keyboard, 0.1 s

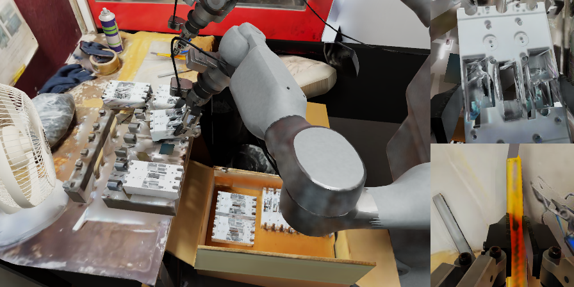R -154 712 923, -53 84 11, 22 1 98, 14. L -108 643 542, -53 85 2, -7 -7 99, 77. Camera 990, 0 81 59, 100 0 0

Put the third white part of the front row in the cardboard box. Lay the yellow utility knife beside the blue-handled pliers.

R> d2 r2 w1 e3 x14 L> d11 s8 e1 x40
